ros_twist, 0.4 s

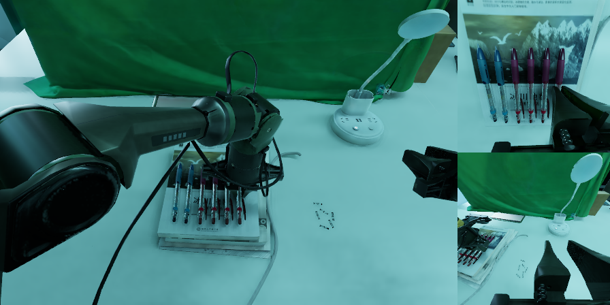R 314 -264 197, 91 22 -35, 24 -97 -1, 35. L 338 18 52, 14 2 -99, 2 -100 -2, 8. Camera 5 53 518, 68 -2 -73, 2 -100 4

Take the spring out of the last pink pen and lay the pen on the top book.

right_twist: {linear: {x: 0.001, y: 0.001, z: -0.001}, angular: {x: 0.00, y: 0.00, z: 0.00}}
right_gripper: {position: 0.036}
left_twist: {linear: {x: 0.001, y: 0.000, z: 0.000}, angular: {x: 0.00, y: 0.00, z: 0.00}}
left_gripper: {position: 0.000}
